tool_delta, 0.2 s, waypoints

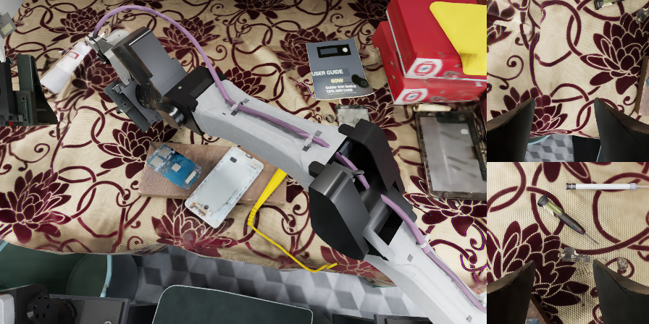R -217 488 364, -64 57 52, 62 -1 78, 60. L -367 397 279, 2 83 56, 100 0 -4, 61. Camera 558, -3 90 43, 100 3 0

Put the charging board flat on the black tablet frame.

R481513519500500501499 L500500500500500499499
